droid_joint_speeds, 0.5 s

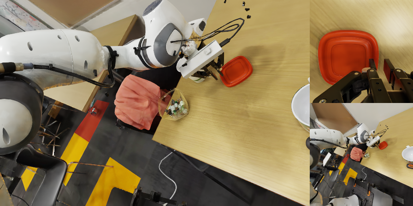R joints -13 46 1 -94 -5 141 -39, 663 -141 46, -2 -3 -100, -50 87 -2, 19. Camera 229 -514 604, 37 71 -60, 26 -70 -67

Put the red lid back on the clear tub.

[0.00, 0.01, 0.00, 0.01, 0.00, 0.01, 0.00, 0.77]
